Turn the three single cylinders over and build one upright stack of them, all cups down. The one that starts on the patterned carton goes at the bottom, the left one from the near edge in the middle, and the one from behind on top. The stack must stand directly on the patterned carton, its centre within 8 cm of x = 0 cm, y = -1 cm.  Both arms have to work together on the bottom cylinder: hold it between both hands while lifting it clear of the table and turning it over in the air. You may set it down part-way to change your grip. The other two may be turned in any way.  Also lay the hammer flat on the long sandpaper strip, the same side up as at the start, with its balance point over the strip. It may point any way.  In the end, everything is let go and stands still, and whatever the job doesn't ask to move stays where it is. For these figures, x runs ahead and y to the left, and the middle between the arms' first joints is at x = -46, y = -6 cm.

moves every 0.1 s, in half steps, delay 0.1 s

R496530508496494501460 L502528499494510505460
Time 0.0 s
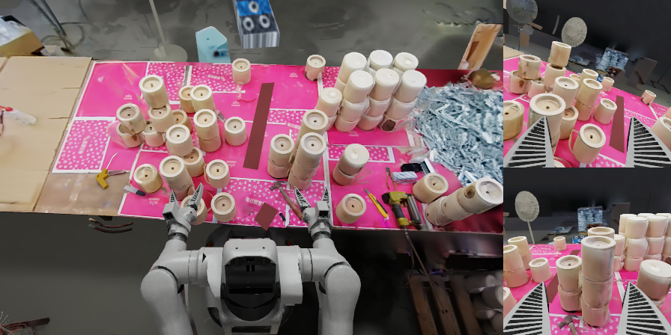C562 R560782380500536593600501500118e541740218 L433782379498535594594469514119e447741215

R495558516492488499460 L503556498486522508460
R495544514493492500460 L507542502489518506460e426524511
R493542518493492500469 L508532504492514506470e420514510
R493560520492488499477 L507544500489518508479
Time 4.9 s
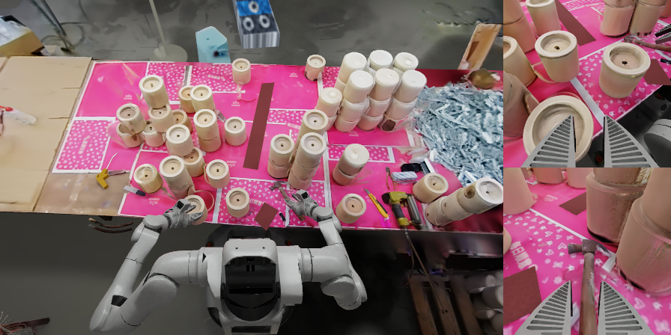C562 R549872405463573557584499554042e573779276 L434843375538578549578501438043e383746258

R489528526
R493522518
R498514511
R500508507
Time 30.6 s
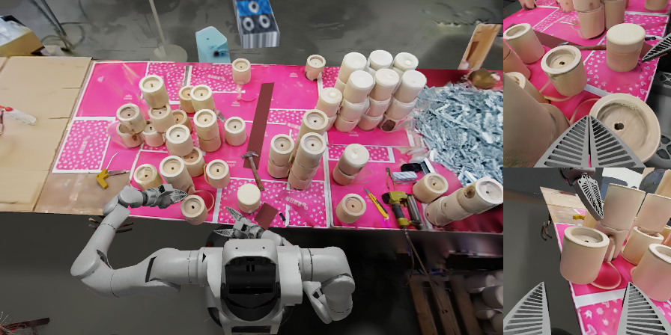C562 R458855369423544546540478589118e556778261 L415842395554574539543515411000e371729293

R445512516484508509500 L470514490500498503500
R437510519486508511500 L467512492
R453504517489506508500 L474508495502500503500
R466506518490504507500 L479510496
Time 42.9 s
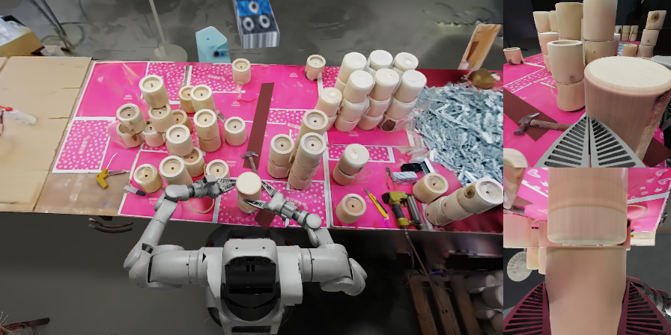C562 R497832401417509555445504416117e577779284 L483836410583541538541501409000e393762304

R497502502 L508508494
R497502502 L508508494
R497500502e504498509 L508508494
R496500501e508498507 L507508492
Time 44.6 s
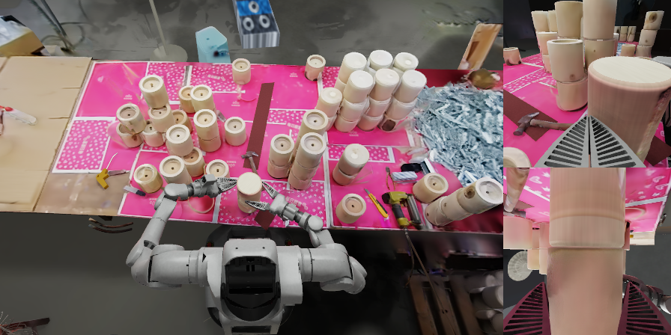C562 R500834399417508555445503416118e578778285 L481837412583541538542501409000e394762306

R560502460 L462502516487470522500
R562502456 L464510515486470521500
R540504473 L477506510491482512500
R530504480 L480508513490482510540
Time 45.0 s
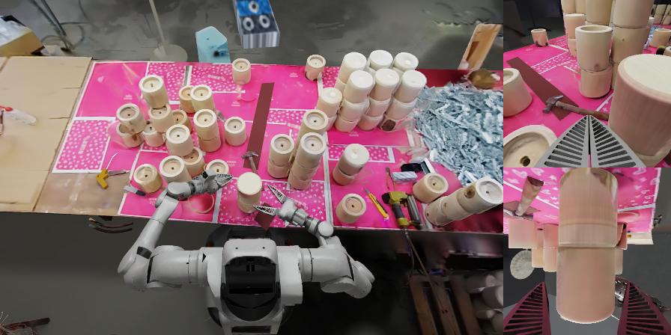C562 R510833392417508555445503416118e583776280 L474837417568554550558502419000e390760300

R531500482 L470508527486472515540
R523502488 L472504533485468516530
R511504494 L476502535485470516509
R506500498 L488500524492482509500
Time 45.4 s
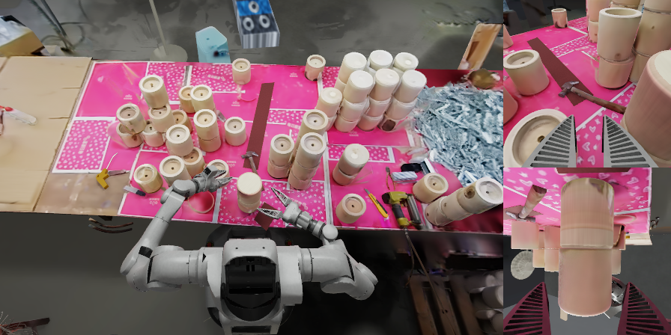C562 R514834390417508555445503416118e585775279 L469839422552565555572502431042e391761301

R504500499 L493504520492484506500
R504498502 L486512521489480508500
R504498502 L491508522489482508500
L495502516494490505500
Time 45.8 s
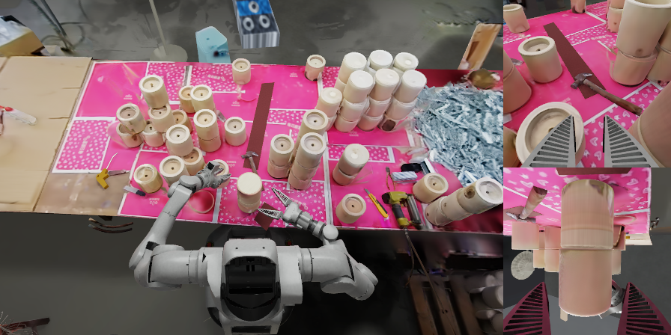C562 R515834390417508555445504416118e585775279 L467840426541572556580501441043e396764306

L494506512496490505500
L489516508495488506500
L494514505494490505500
L492512506494490505500
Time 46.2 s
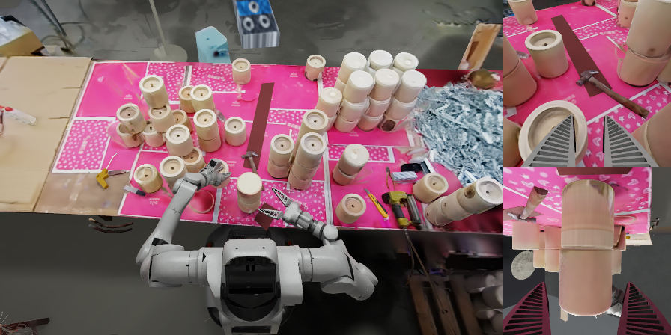C562 R515834389417508555445504416118e585775278 L466841428535575556584501446043e401766309

L492512506494490505500
L493514508494492505500
L492512506494492505500
L492508503497494502500
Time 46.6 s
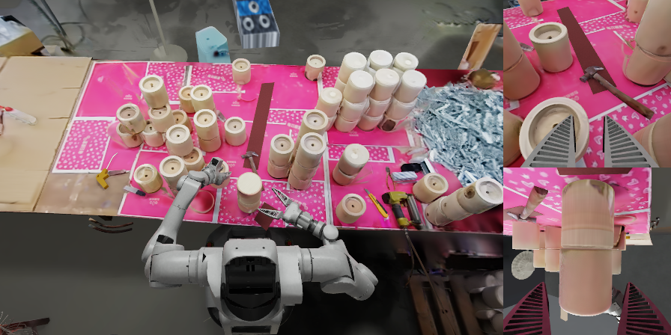C562 R515834390417508555445504416118e585775278 L466843429530578555587501451043e404768312

L494504502
L491504502
L490504500
L490504500
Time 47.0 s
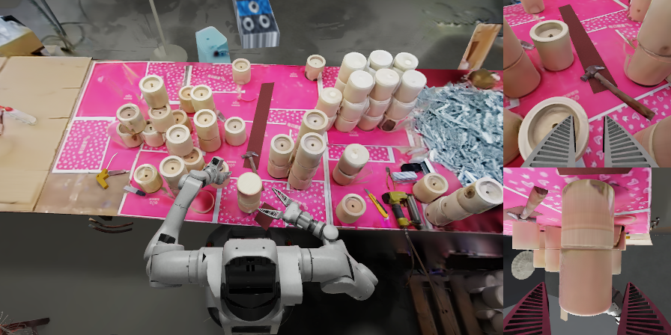C562 R515834390417508555445504416118e585775278 L466843429529578555588501452043e405768313

L493504500
L494504499
hold
hold
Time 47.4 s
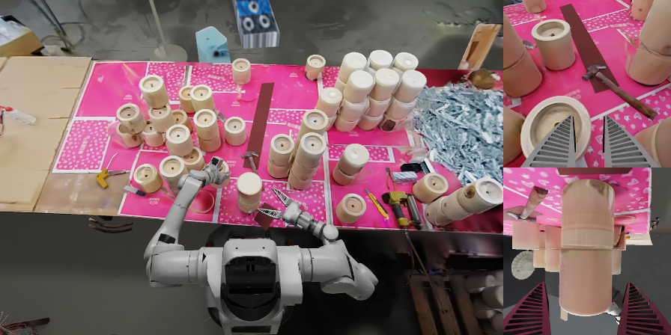C562 R515834390417508555445504416118e585775278 L465844430528579555588501452043e405768313

hold
L497516502
L496530505
L502526503
L506522501
L507520500
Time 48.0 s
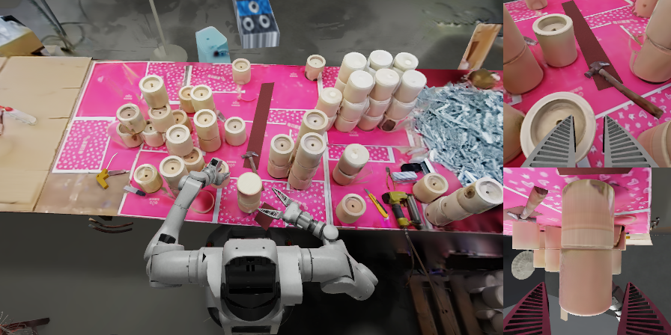C562 R515834390417508555445504416118e585775278 L464848431528579555588502453043e406768313

L507520500
L507516500
L507512500
L507510500
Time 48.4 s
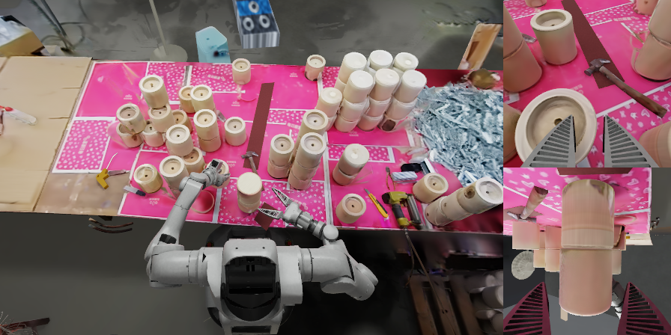C562 R515834390417508555445504416118e585775278 L464852431527579555588502453043e406769313

L506510498
L506508498
L508506497
L509508498
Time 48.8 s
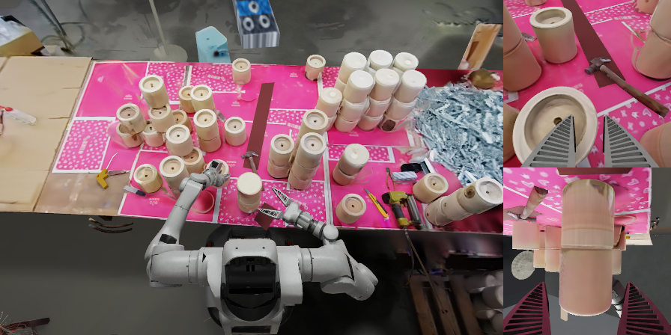C562 R515834390417508555445504416118e585775278 L464853431527579555588502453043e406769313

L509506498500502500460
L506502498500502500460
L506498501500502500477
L504498502500500500481
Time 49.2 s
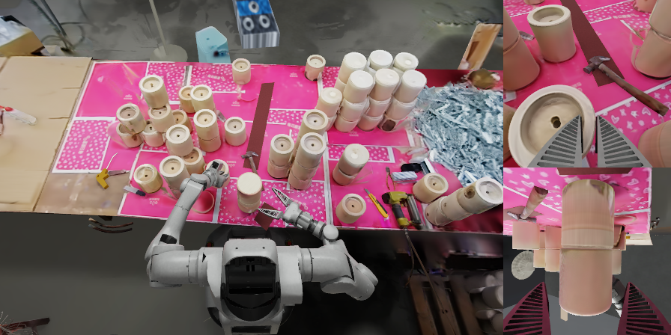C562 R515834390417508555445504416118e585775278 L464854430528579555588502453020e407769313

L504498502500500500481
L503498500500500500481
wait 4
R486502485488502507500
R474504469474504512500
R466514458467504512500 L503482500
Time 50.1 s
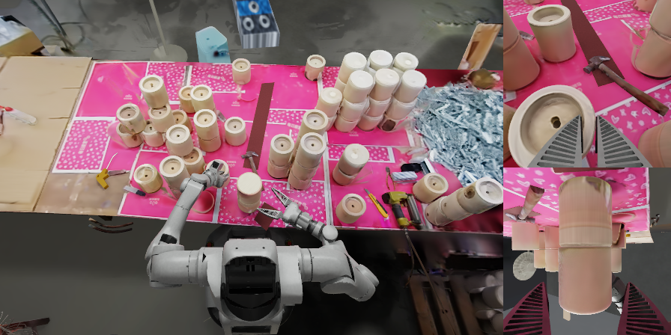C562 R514833389417508556444498417118e586774276 L464854431528579555588502453020e407769313

R464518455465504514500 L503466500
R461518457466504515500 L500460493502502499490
R458520457466504515500 L497462482503504498482
R457520462465506514500 L494480465503506500483
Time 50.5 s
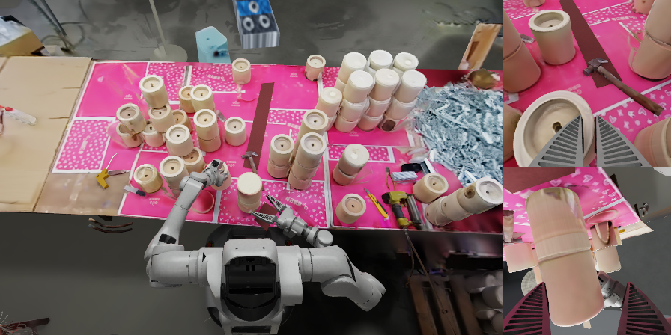C562 R507835382418512557442474422118e589771269 L464849429528579554588502452018e405768312

R455522463465506514500 L491494452501508502483
R471516472452508529500 L489500436501510502483
R488510484437510542500 L487500430501510502490
R492504489452506533500 L492500446503508500490
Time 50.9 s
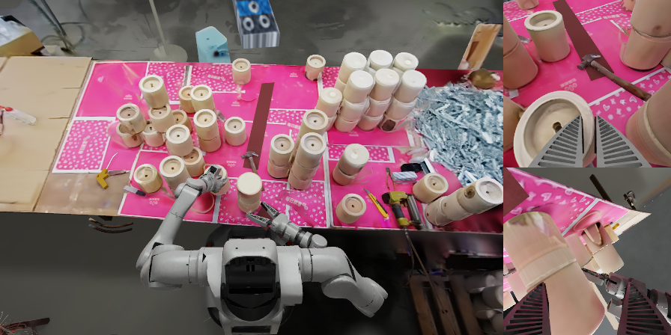C562 R501838378420516558445443439118e590769264 L462848419530579553585504447018e400767304

R493502490456506531500 L492500446503508500490
R495502494446508538500 L491496437503510500490
R493502490451506534500 L492500436501510502490
R494500492446508538500 L494500435501510502490
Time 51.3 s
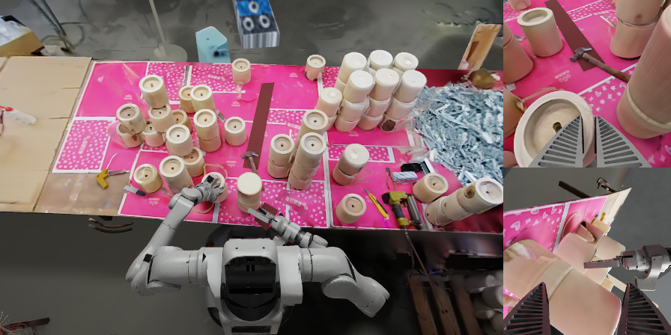C562 R501839377420516558460414468118e591769265 L460848407532579553581506442017e394765294

R498500497436510545500 L491498432503510500490e462466446
R495502494454506532500 L495498446503508500490e467470460
R495502496451508534500 L493500453501508502490
R496500498431512549500 L491496454502508503490
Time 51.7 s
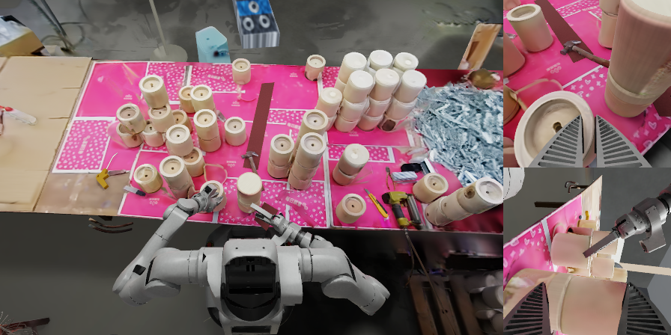C562 R501839376420516557484401506118e590769266 L458848395534579551578507438017e388760285

R479506488443510537500 L495504456501508502490
R464510482467506520500 L498510464500506500490
R457512479474506515500 L496514485
R455514476472506516500 L499518498
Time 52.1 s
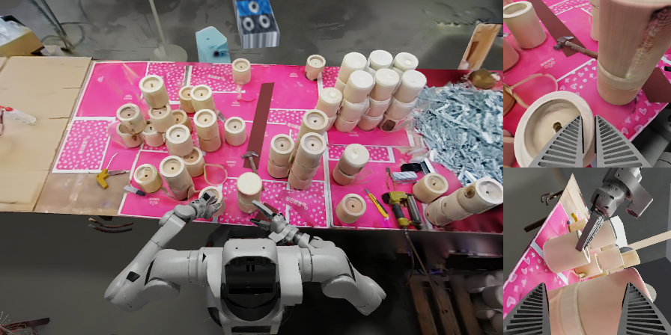C562 R497841375421519558507409540118e587771266 L457850387535579550575508434017e385756280

R452514479472506516500 L498516504
R451514481474506515500 L498512504
R452514486474508515500 L495508504503500500528
R456516491474508515500 L491506504501498502528
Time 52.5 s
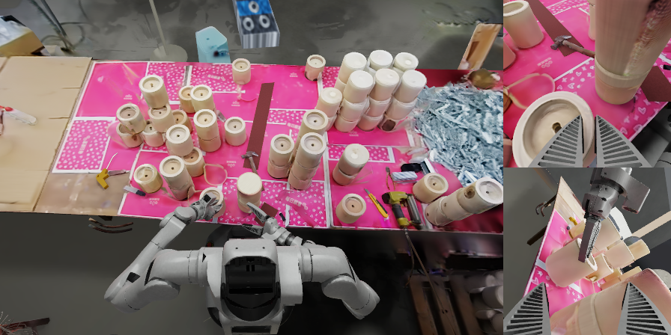C562 R489844371422523558518419556118e582773263 L458852387536579550574508434019e385756279

R455518493474508515500 L491496502501498502524
R458522497474508515500 L494486499
R457520502474510515500 L497468500
R458520504474510515500 L498456497
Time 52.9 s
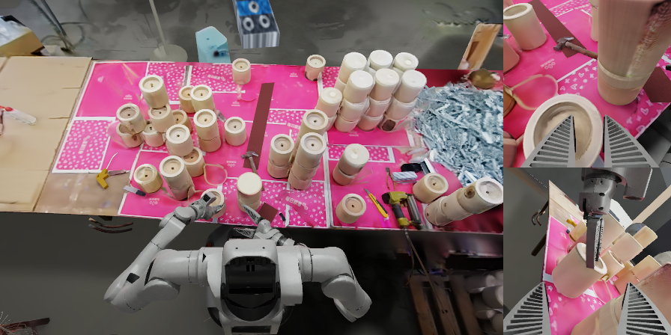C562 R481848370423526558529434569118e575775262 L457850388535578551575509434043e385756279

R458522507474510515500 L482466509505512504460
R458522511475510514500 L467484520512524509460
R459520516475510514500 L447496529517528512477
R460520517474510515500 L446498531520528513500
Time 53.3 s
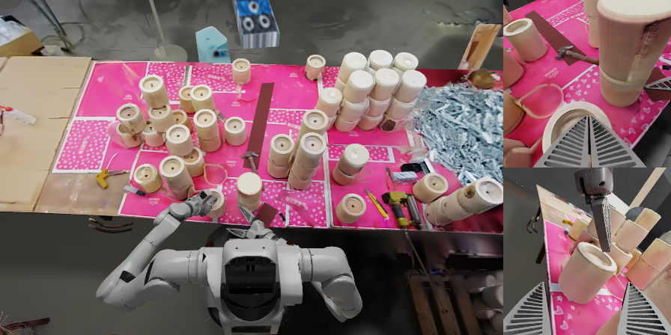C562 R473852371424529558540450577118e568777262 L453844391538576552567516428000e380750280

R463522520475512514500 L446502528518528514500
R462522523475512514500 L448502527517528512500
R462520523474510515500 L446502531518526511500
R465518526476510515500 L445504533520526513500
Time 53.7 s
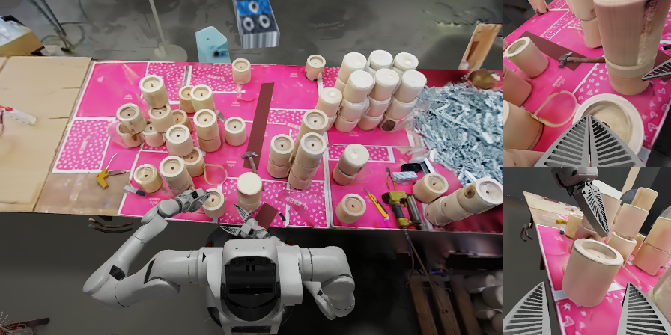C562 R467857375426533558550470581118e560779264 L443843398543573554550531419000e375741283

R470518527478510514500 L453506530518524511500
R474514525481510512500 L462506526516520511500
R480510523484508509500 L468506521513516508500
R489506516491504504500 L480502513508510504500
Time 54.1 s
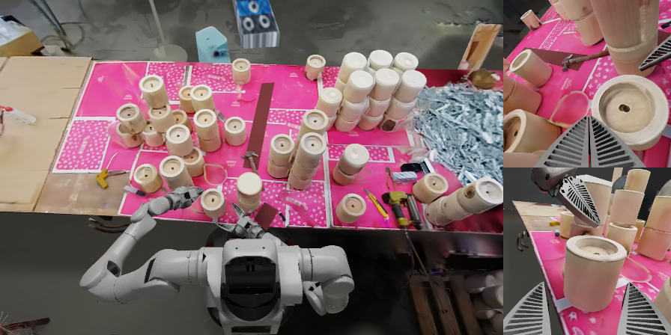C562 R461861379427535558558487581118e553780268 L435845404546569556534544417000e374739287

R494504515494504505500 L483502510505508504500
R494504515494506505500 L484506509505508504500
R492504513494504505500 L483504510506508505500
R494504512494504505500 L486504511505508504500
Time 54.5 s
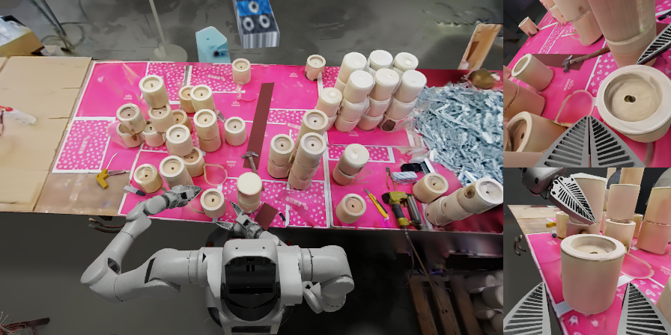C562 R460862381427536558560493579118e550780269 L432846406547568556528549417000e374739289

R495504514494504502500 L489502508504506502500
R494504512494502502500 L487502510504504502500
R494500512495502504500 L489504506505504504500
R496500511495504504500 L489504506505506504500
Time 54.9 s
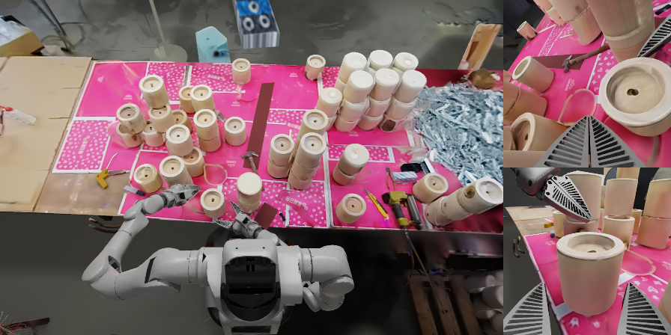C562 R459863383428537558562497579118e549780270 L430846407548567556524552418000e375739291

R496502508 L492502503
R498500507 L495500504
R499498506
hold
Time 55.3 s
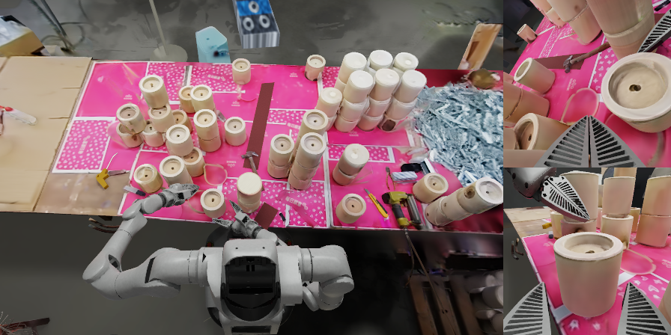C562 R458863384428538558563499578118e548780271 L429846409549566557522554418000e375739291

hold
hold
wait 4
R490510510 L505528494500500497505
R477520520 L510558490
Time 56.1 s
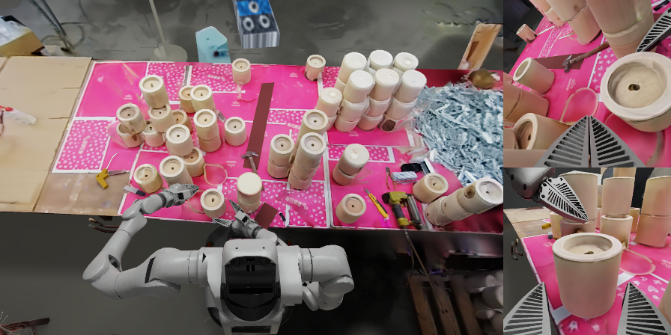C562 R458864384428538558563499578118e547780272 L429848408549567556521553418000e375740292

R476512518 L508546497
R471506522 L506542505
R466510525 L505558504
R470506520 L502544506
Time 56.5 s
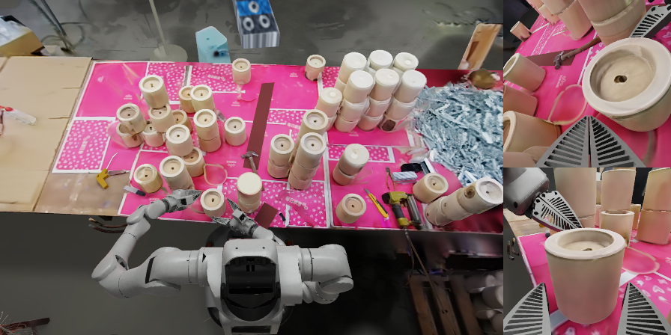C562 R454867388428538559563500577118e543781278 L430860405550567556521553418000e378746293

R476498515 L503528508
R478496511 L507530502
R483496508 L509524498
R486496505 L508510501
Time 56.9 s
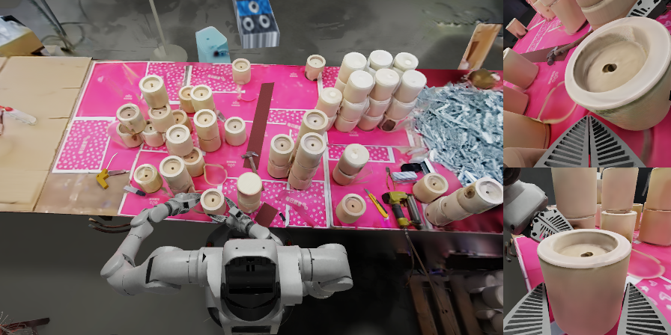C562 R450868391428538559563500577118e540781283 L431867405550566556521553418000e382751296

R492496503 L507502500
R494496502 L506500498
R496496501503498500495 L505500496
R496496501503498500495 L505500494
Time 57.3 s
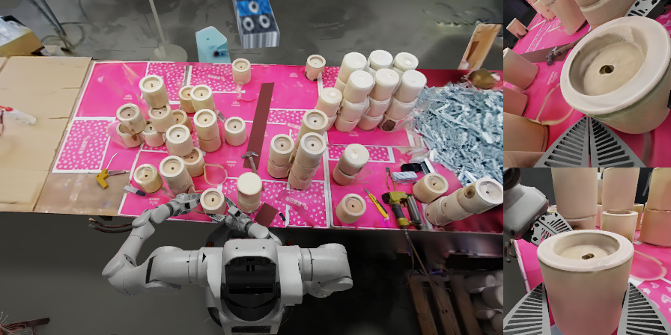C562 R449868392428538558563500577118e539781284 L432868405549566557522553418000e382752296

R496496501502500499495 L507500492
R496496501502500499505 L508500494
R493478498504498502500 L509484488498502491500
R492458496505498504500 L510468483497500482500
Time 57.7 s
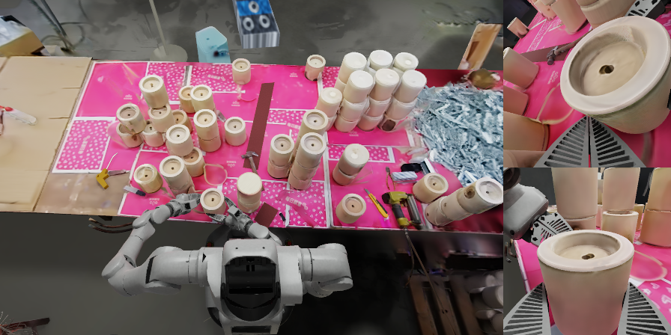C562 R449868392428538558563500578118e539781283 L432868405549566557523553419000e382752295

R491422494506496505500 L510438480498500477500
R490398490506496505500 L509420476499502478500
R490382487508496507500 L511408472497504480500
R492378486508496507500 L513408468493504480500
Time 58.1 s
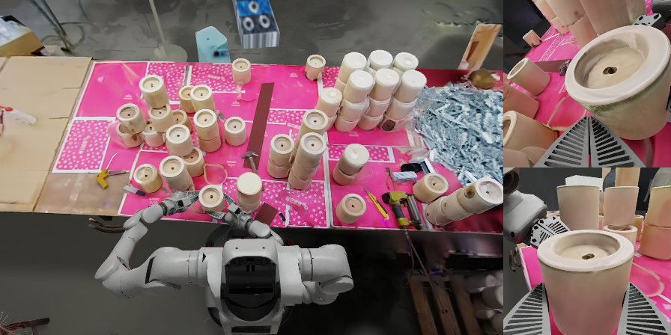C562 R449854391426535558562500579118e543780275 L432854404557558558531549419000e379747292

R498378487508496507500 L517406470493504480500e478458467
R500380487508496507500 L518408471493504480500e482462469
R504382489508496507500 L524410472492502479500
R510378493508496507500 L528408474492504479500
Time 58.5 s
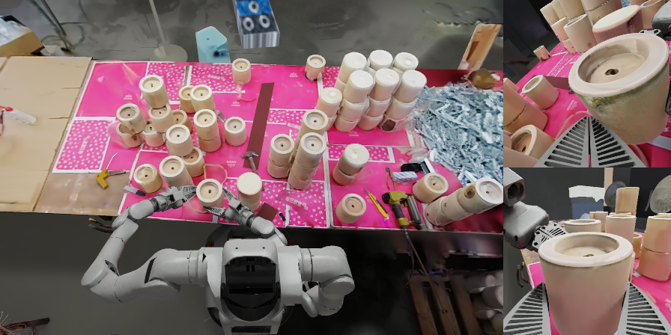C562 R450832390424530558560500580118e547779266 L434833402565551556538542418000e374738287

R518380494508496507500 L538412477490506480500
R525382496508496507500 L544414479490506480500
R536386501506498508500 L555416484490506480500
R545390504506498508500 L563420488488506481500
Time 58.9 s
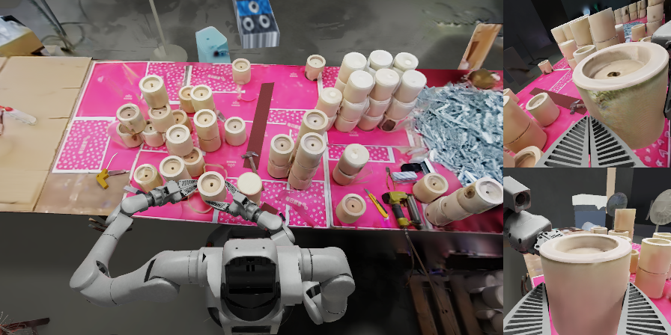C562 R455811389422526557559499581118e551778261 L440813401573543553543532415000e371731285

R559400509506496508500e541502502 L577428493488506481500e501502494
R568412511506496508500e543502508 L585436497488506481500e504518499
R568434514506498505500 L587448503490506480500
R564452515505498504500 L582458506492508483500
